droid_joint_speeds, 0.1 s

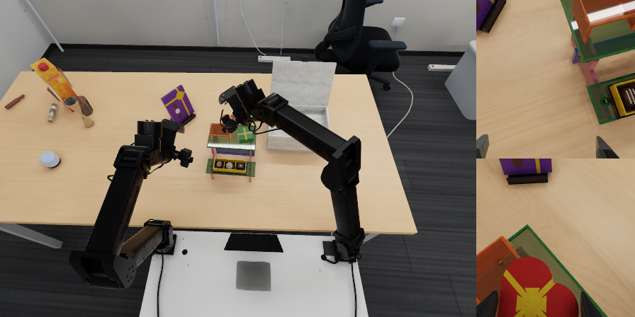R joints 46 119 114 -40 1 -3, 408 87 188, 47 49 -73, 72 -70 -1, 53. L joints -3 53 54 -49 10 12, 263 259 192, 61 -20 -76, -32 -95 -1, 70. Camera -189 31 905, 51 3 -86, 4 -100 -2

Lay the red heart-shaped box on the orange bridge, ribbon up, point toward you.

[0.10, 0.11, 0.08, 0.05, -0.04, 0.01, 0.45, 0.00, 0.00, 0.00, 0.00, 0.00, 0.00, 0.19]
